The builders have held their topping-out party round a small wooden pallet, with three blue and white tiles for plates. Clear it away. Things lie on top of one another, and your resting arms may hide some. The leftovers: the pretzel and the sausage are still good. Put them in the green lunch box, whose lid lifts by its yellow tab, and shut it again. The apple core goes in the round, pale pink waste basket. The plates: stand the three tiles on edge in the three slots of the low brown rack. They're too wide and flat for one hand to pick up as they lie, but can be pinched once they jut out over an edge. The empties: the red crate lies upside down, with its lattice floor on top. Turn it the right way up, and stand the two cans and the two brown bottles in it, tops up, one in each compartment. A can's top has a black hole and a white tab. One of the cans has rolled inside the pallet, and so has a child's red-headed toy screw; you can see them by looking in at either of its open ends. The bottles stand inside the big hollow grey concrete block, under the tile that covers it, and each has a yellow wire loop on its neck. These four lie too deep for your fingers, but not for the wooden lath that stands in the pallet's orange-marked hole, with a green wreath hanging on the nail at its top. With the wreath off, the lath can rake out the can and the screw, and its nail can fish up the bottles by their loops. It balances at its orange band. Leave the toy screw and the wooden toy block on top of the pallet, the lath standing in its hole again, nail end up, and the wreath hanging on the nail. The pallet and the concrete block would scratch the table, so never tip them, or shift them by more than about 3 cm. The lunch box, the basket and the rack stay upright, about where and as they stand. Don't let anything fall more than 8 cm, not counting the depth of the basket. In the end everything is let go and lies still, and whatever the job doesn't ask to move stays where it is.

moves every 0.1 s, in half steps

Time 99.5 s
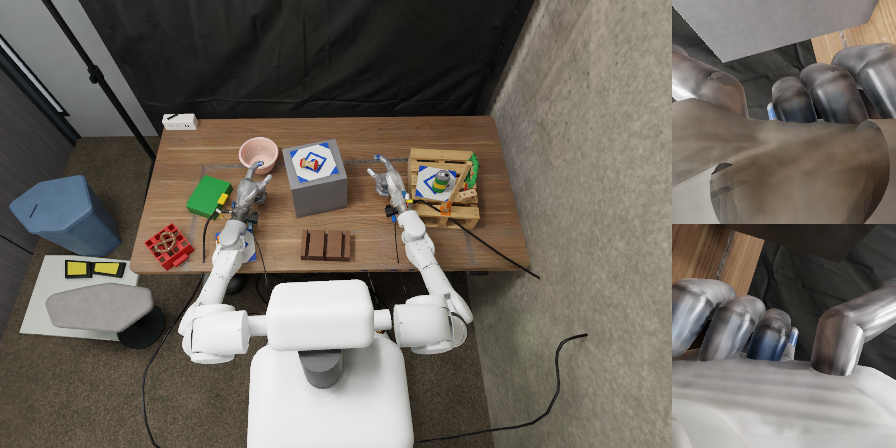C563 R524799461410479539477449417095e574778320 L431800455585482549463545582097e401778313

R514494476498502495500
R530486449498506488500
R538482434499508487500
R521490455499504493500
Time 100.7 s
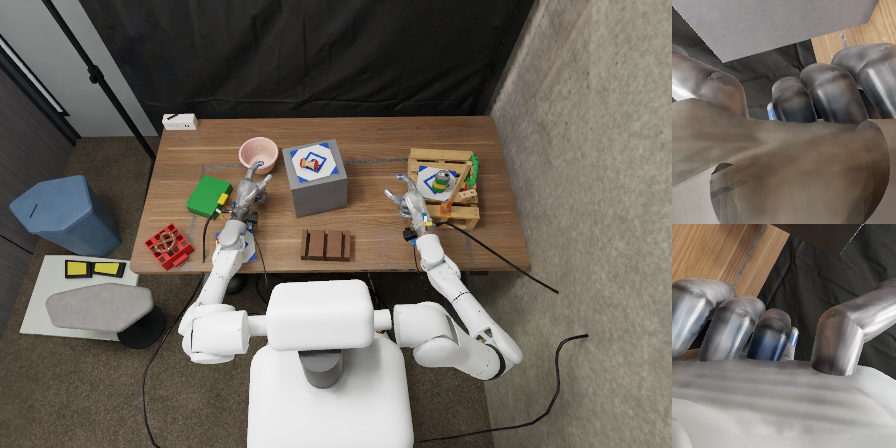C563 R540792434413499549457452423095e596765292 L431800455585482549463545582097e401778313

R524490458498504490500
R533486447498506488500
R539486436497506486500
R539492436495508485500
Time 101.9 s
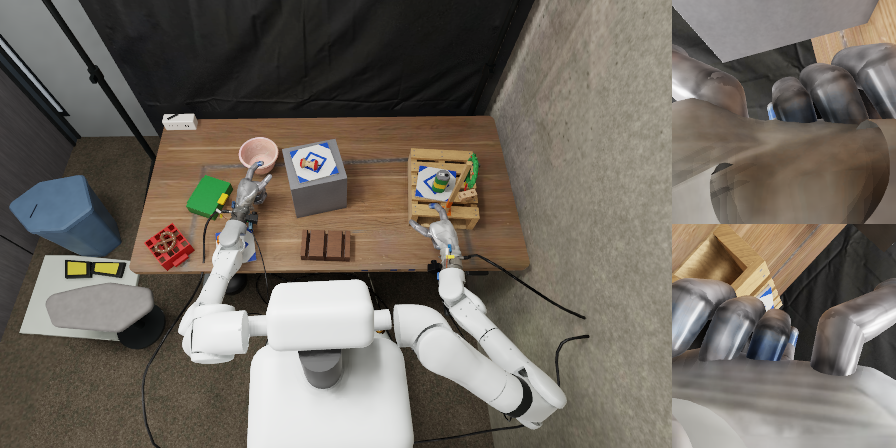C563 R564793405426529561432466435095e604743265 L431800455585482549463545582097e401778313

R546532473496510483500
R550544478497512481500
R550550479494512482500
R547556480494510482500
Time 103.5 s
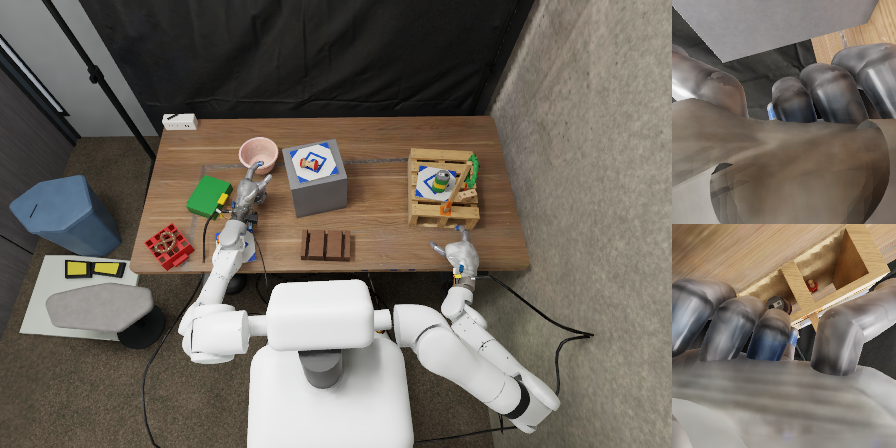C563 R587817397451552570415487450095e601746264 L431800455585482549463545582097e401778313

R510514496e489514491
R506508496e488514488
R507502499
R503498503
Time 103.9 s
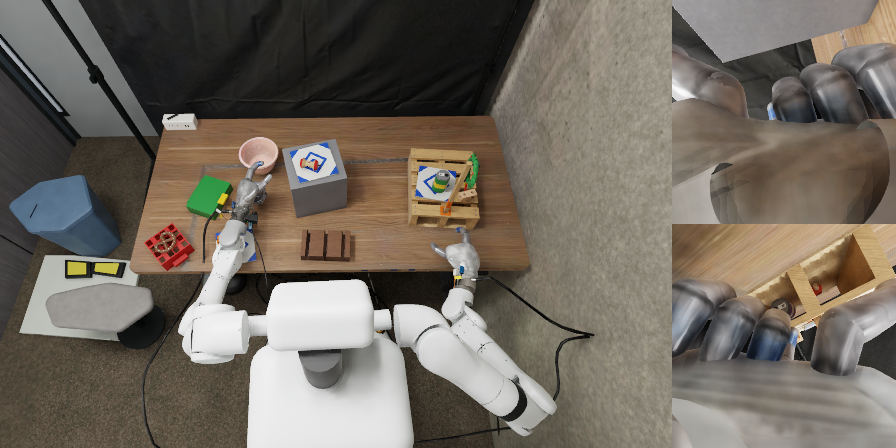C563 R588818397452553570414488450095e600747262 L431800455585482549463545582097e401777313

hold
hold
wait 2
L493506497500504515493
L486510496500510530493
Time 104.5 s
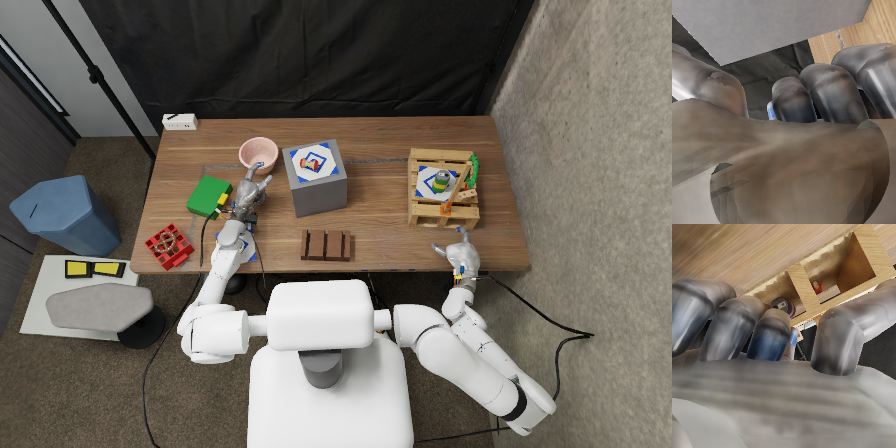C563 R588818397452553570414488450095e600748263 L431801455587485548463543582094e400777313

L480510496502512538494
L477508497502510538500
L478512495501510539495
L480512496501512539500
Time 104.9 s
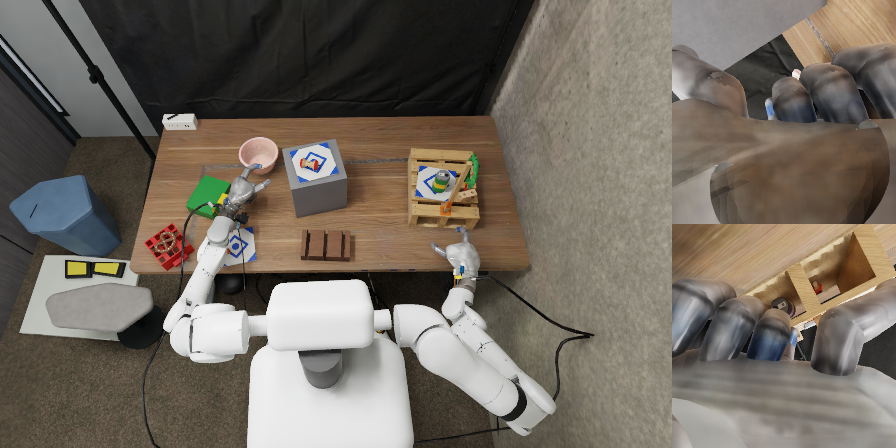C563 R588818397452553570414488450095e600748263 L427804454591512540459531586083e392772315

L480510496500512537494
L480510496500512537500
L481510494501512539494
L481510494501510539500
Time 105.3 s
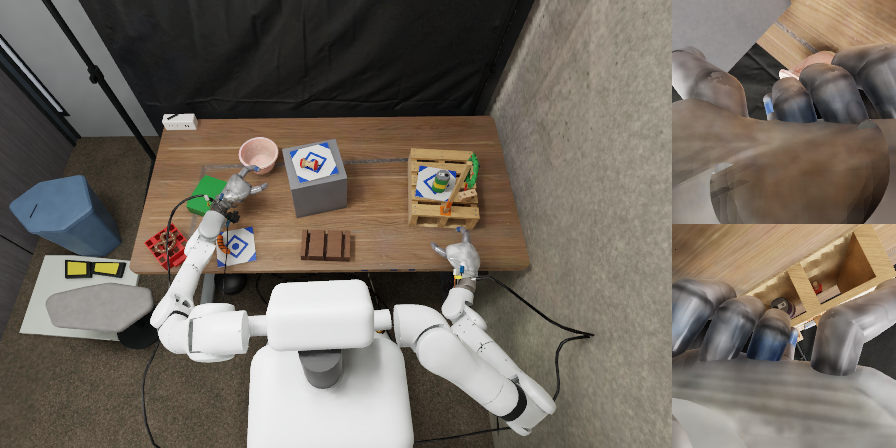C563 R588818397452553570414488450095e600748263 L423807452588536532459519589074e385767316

L481510494502510538495
L481510494500512537500
L480510496500512537494
L482508497502512538500
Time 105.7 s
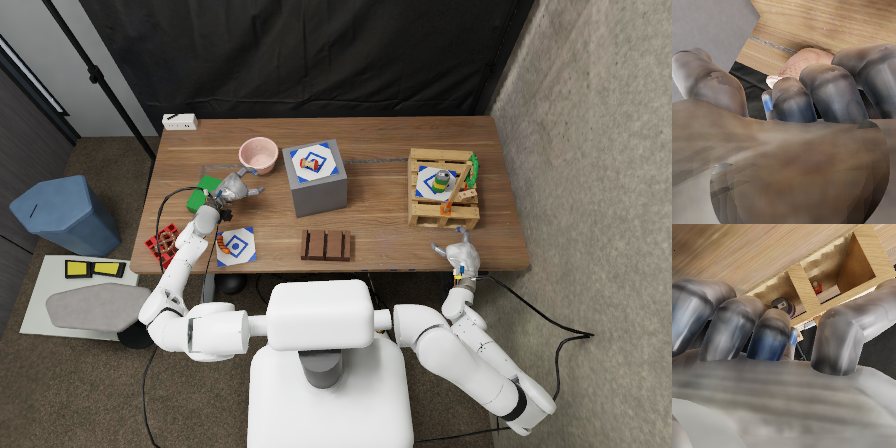C563 R588818397452553570414488450095e600748263 L419810451577558526462509592065e380761316

L483510495502512538495
L483510495500512537500
L483510495500510537494
L483508495502510538500
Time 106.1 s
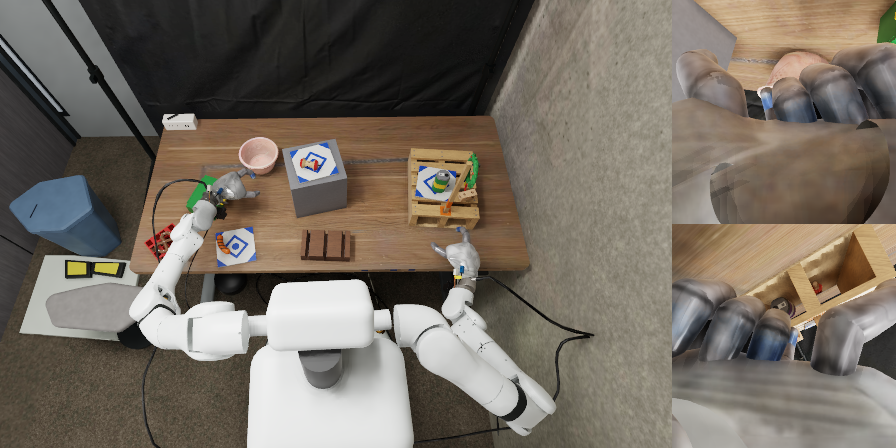C563 R588818397452553570414488450095e600748263 L416813450561577521469499595055e376757317

L485510494502512538495
L483512495499512539500
L484510496500512537495
L484508496502512538500
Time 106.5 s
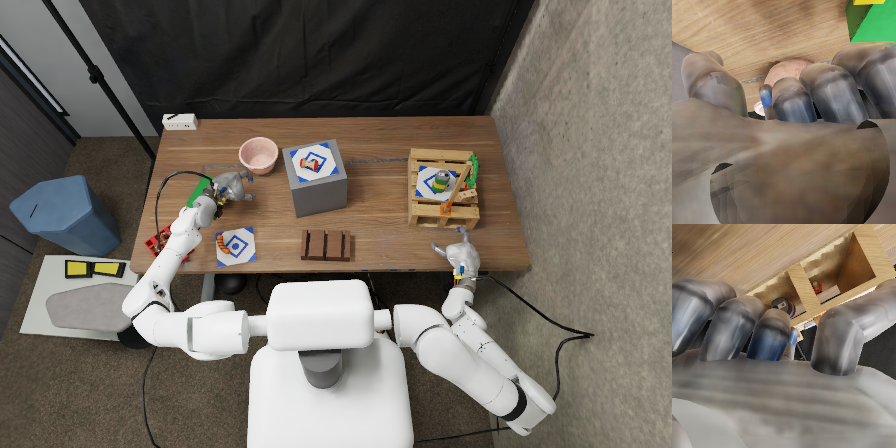C563 R588818397452553570414488450095e600748263 L412816449539590517478491597047e374752318

L484510496500512537494
L485510494500510537500
L484508496502510538495
L487510495500512537500
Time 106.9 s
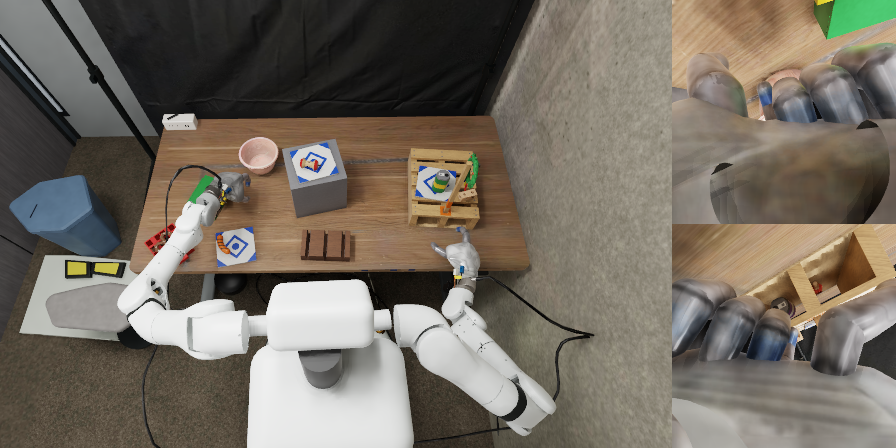C563 R588818397452553570414488450095e600748263 L408819447514598515489486598038e372749319

L488512493501512535495
L487510495501512535500
L485512494500512537494
L485512494500512537500
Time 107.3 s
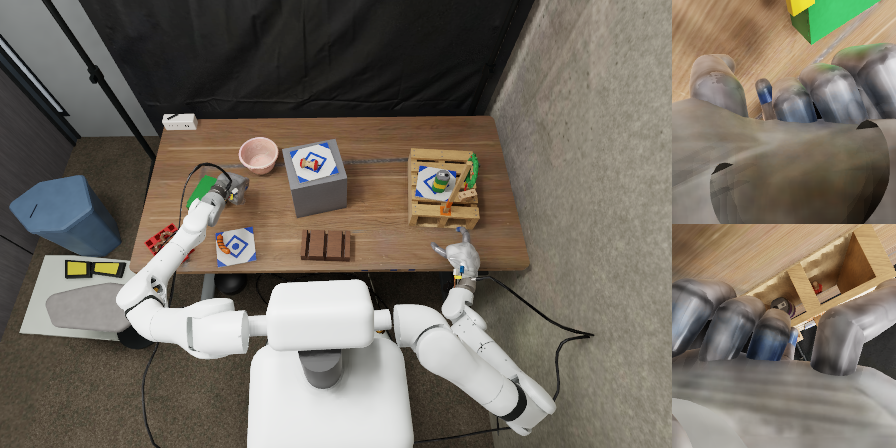C563 R588818397452553570414488450095e600748263 L405821446492599515500485599030e372748321

L487512495501510535495
L488514493501510535500
L490514494500512537494
L490514494500512537500
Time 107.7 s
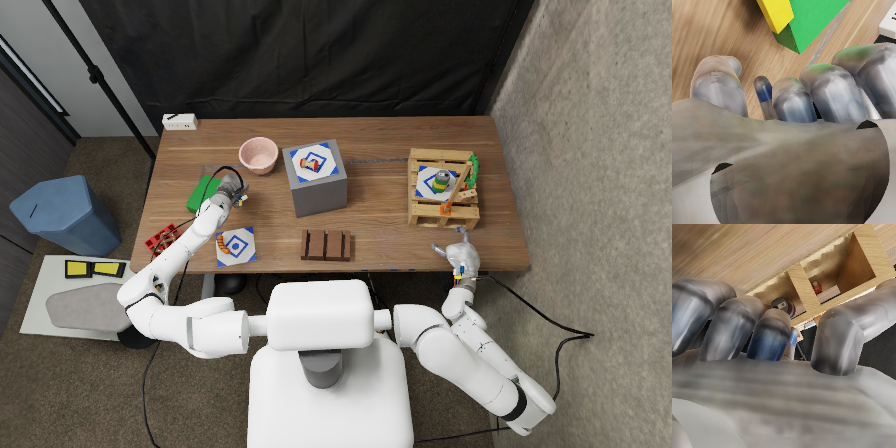C563 R588818397452553570414488450095e600748263 L401824445467593517511486598020e372747322

L492512494501512535494
L492514492499512534500
L490516492499512534495
L492516492501512535500
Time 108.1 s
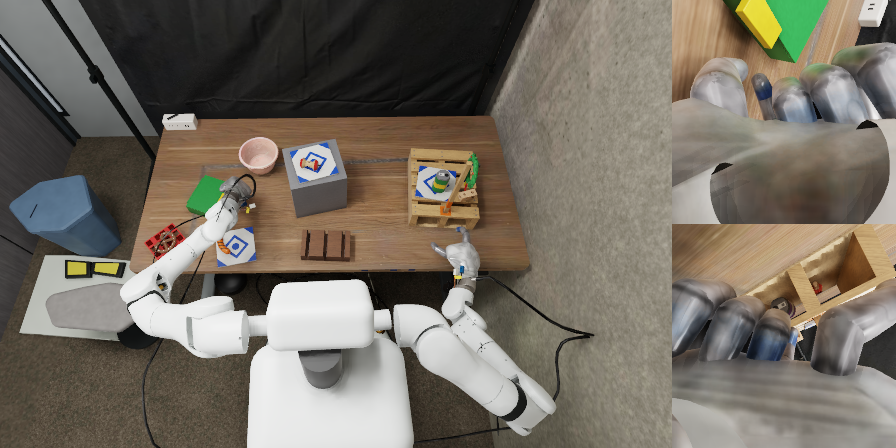C563 R588818397452553570414488450095e600748263 L397827444443579522524490597010e373748324

L500512496500506522500
L502512494499506517500
L494508498500508522500
L492512494498506521500
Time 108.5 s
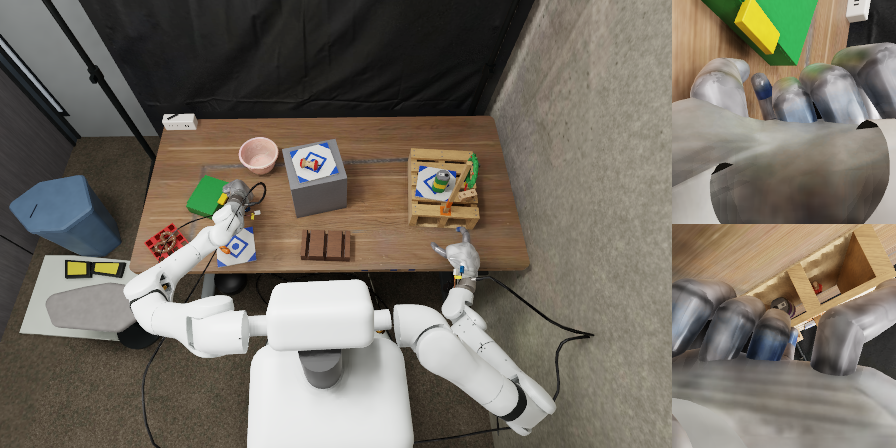C563 R588818397452553570414488450095e600748263 L396829443433570525529494595009e374749325

L493512495500506522492
L493512497501508524492
L494514493499508523500
L496512494498504514500
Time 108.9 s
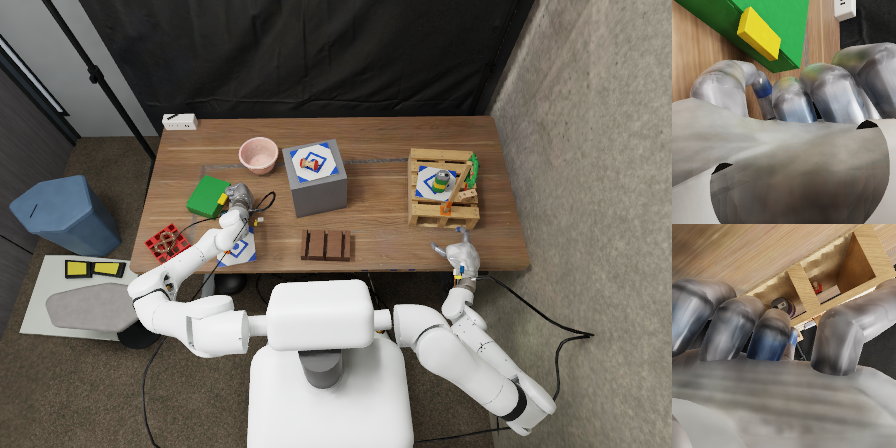C563 R588818397452553570414488450095e600748263 L394831442424558528534499594000e375750326

L499506497
hold
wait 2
L484514508
L468530515
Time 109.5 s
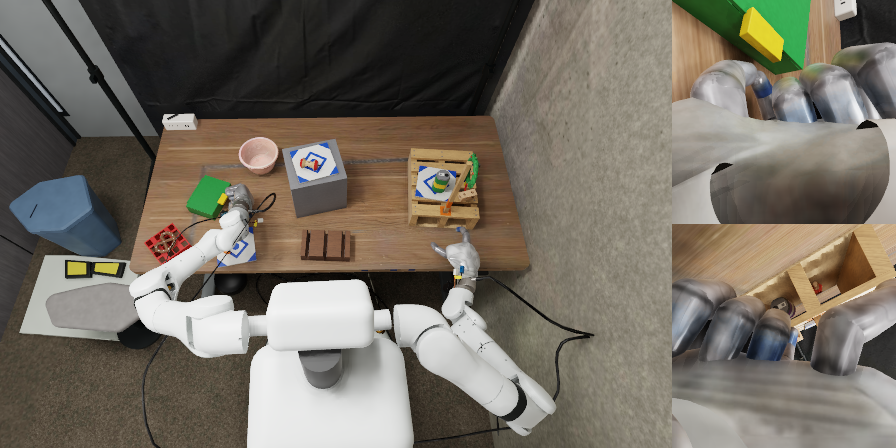C563 R588818397452553570414488450095e600748263 L392833443423557529535500594000e376751326

L457526515
L457512515
L474478511
L489448506
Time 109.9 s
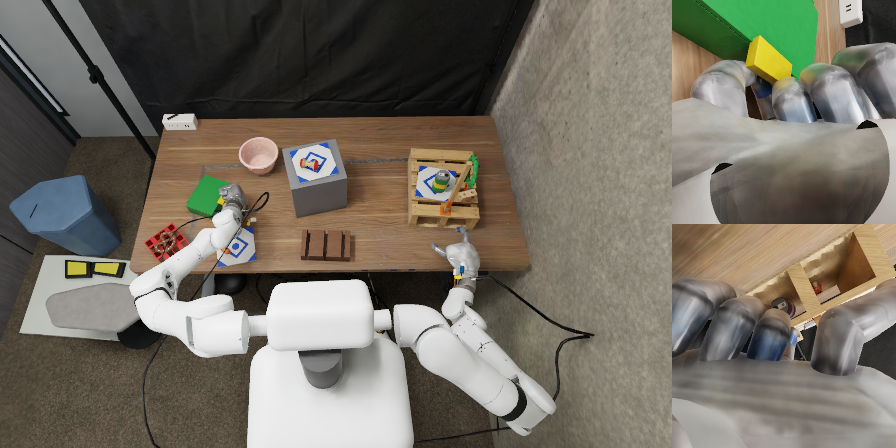C563 R588818397452553570414488450095e600748263 L386835445423557528535501594000e376751327

L490418509
L483404510
L467400517
L457402521
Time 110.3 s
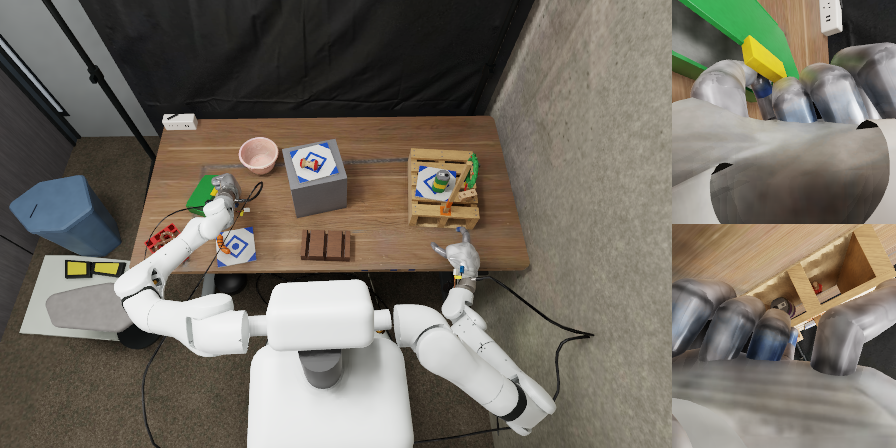C563 R588818397452553570414488450095e600748263 L383818446423558528535501594000e370742325

L444410526
L434416529
L429432529
L428446529
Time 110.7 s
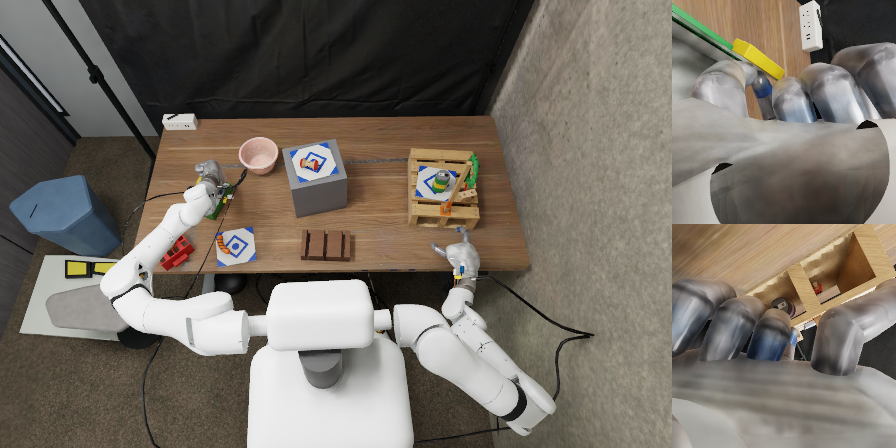C563 R588818397452553570414488450095e600748263 L373806450424558529535501594000e367735325

L441462521
L439472522
L433478526
L440482520
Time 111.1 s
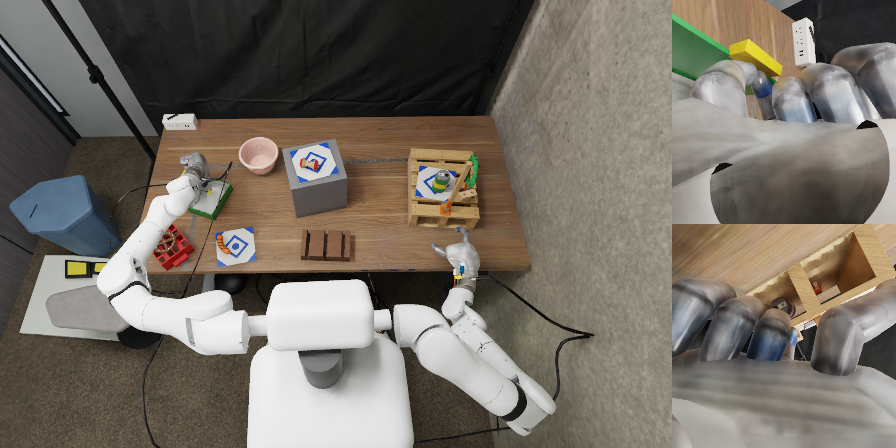C563 R588818397452553570414488450095e600748263 L359801455423557528535500594000e367732326

L446488521
L448496522
L459498515
L482498508
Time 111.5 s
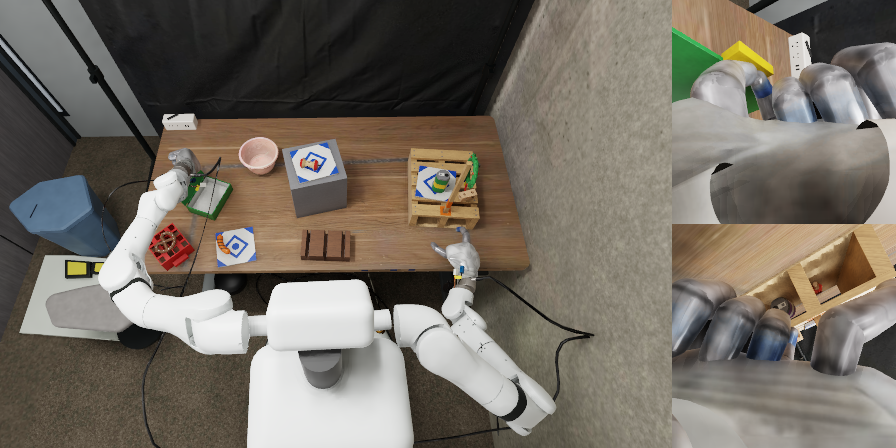C563 R588818397452553570414488450095e600748263 L350799458423557528534500594000e367731328

hold
L527470492
L551440482
L539448490
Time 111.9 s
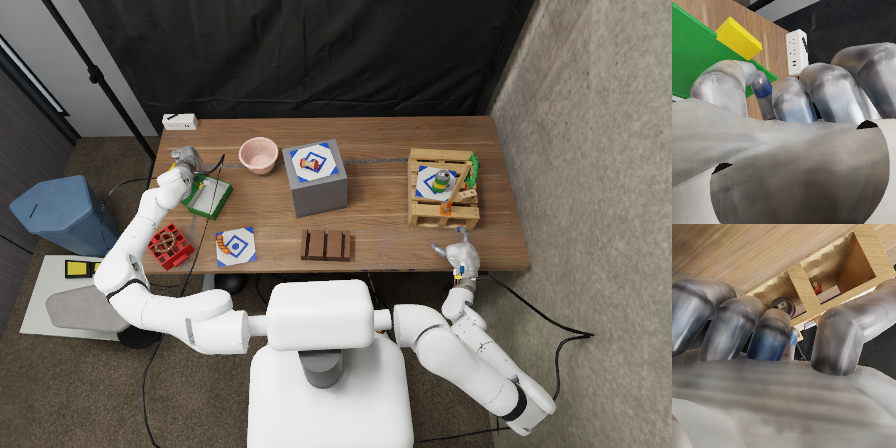C563 R588818397452553570414488450095e600748263 L356794456423558528534500594000e366730327

L512476498
L499498497
hold
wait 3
L491512475495498485514
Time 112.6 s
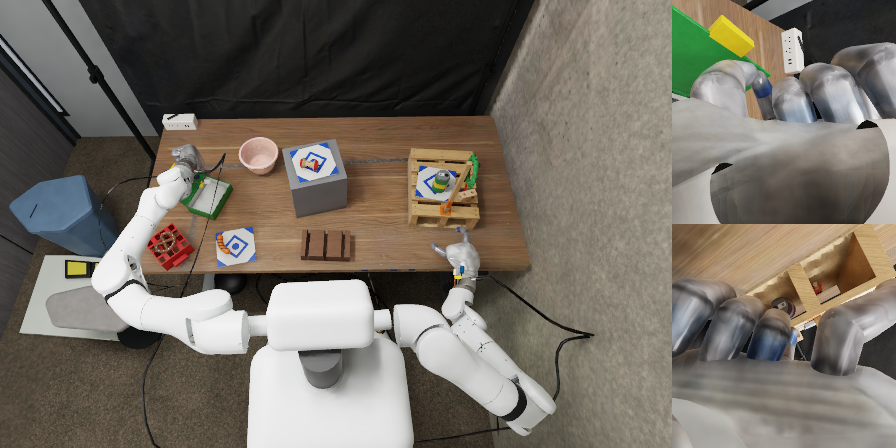C563 R588818397452553570414488450095e600748263 L357793455425559528535500594001e365728325

L485526448492496473507
L474520457494496482500
L475524455492496482500
L482532445491496470500
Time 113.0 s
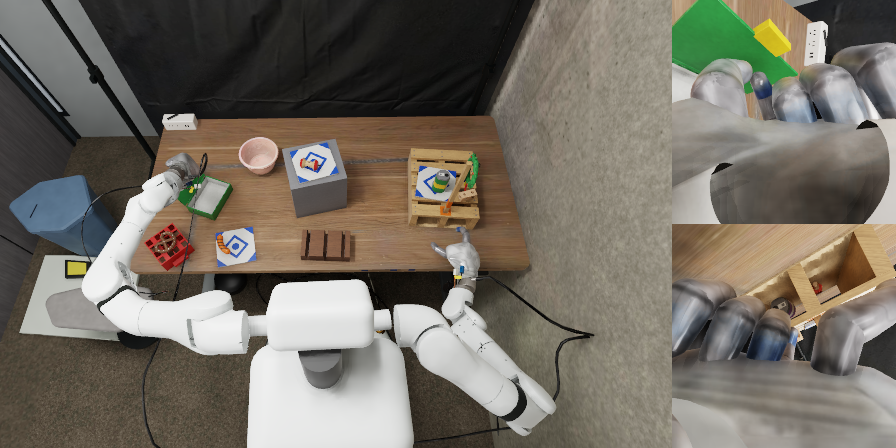C563 R588818397452553570414488450095e600748263 L356797448434572524533498594005e363726321

L473522454493496480505
L467522454494494482506
L479530446492496473500
L473526454492496482500
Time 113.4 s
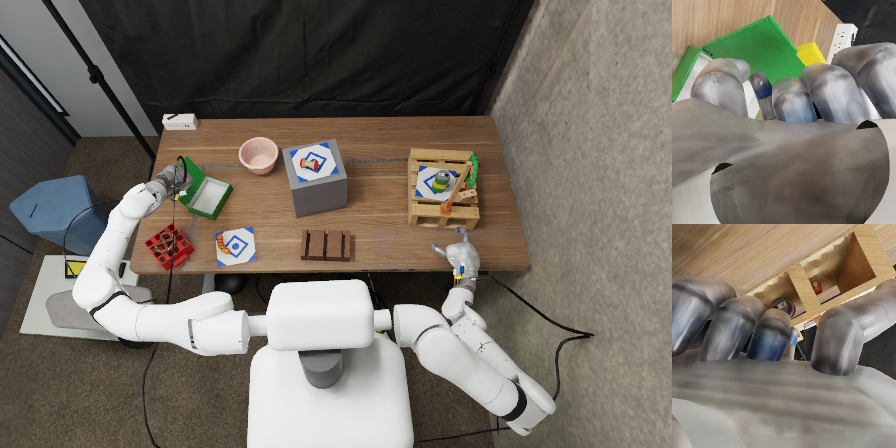C563 R588818397452553570414488450095e600748263 L352802437449584518530497595007e361723315

L472526454492494482500
L480532444491496470500e500508485
L474528453491496481500e500512489
L472528452491494479507
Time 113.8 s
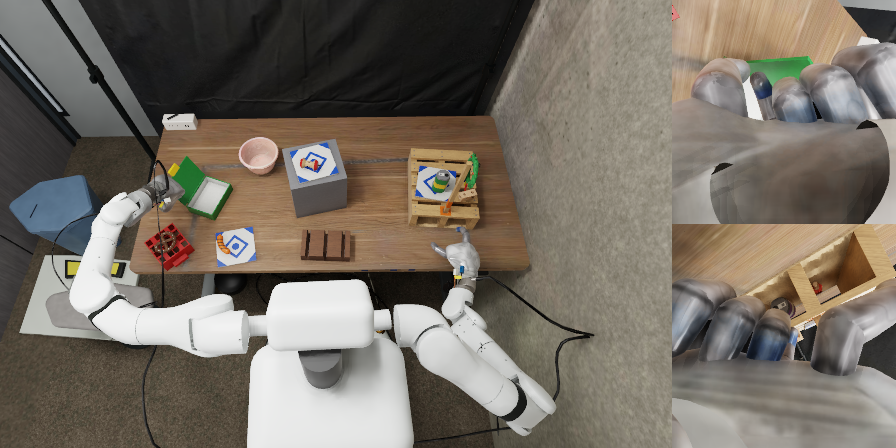C563 R588818397452553570414488450095e600748263 L349807428463592512528498596009e361724313

L485534446491496470507
L479528457493494480500
L480528459493494480505
L487526458493496475505
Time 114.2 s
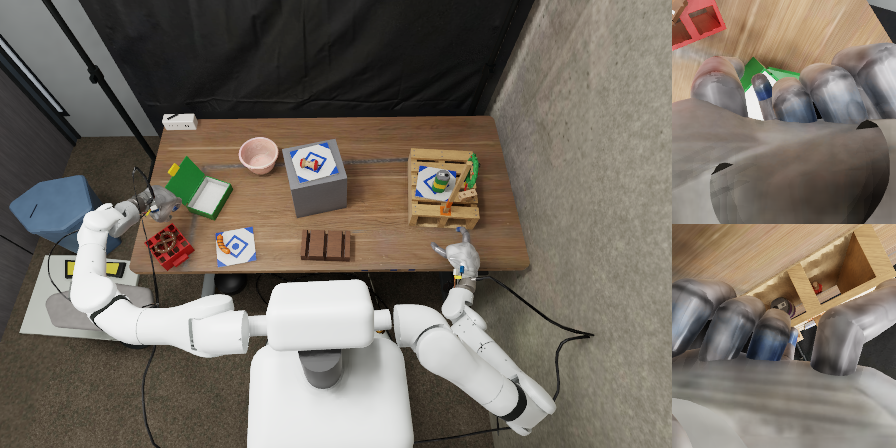C563 R588818397452553570414488450095e600748263 L346811419480598507525498597016e361725314

L480530455491494479500
L489516478496496488500
L492514484498498490500e509522515
L494512482498500488500e511524520
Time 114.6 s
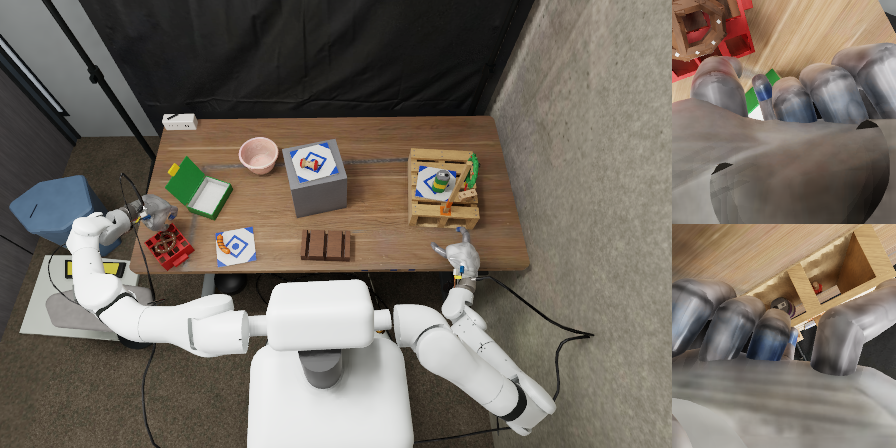C563 R588818397452553570414488450095e600748263 L344815413489599503524500597017e363728317

L496512483499496487500
L496510488498496490500
L496508490499498493500
L497508492499500493500
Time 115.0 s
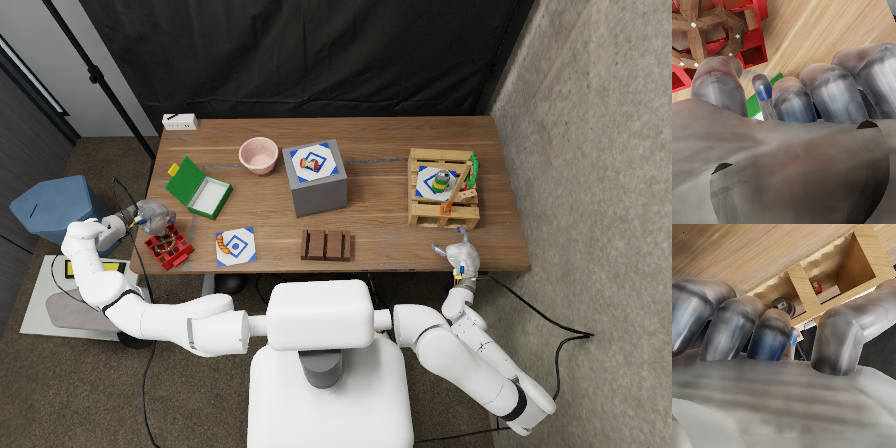C563 R588818397452553570414488450095e600748263 L343817410495600502522499598017e364731320

L498508490497498492500
L498504495499498491500
L497502497
hold
